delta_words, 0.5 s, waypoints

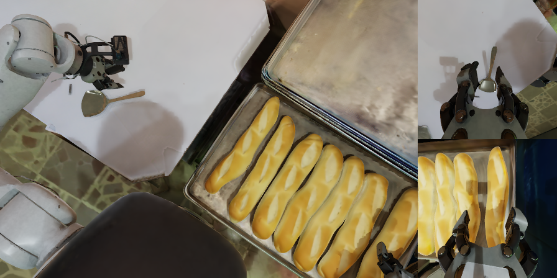R 491 779 -122, 38 72 58, 82 2 -57, 86. L -261 732 357, 43 89 13, 17 6 -98, 34. Camera 890, 0 97 24, 100 0 0

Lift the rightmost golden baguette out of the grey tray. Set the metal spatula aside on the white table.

R right 13 down 13 near 26 tipnear 6 cw 2 tipleft 3 close 1 L left 44 down 60 near 15 tipnear 4 cw 10 tipleft 10 close 1
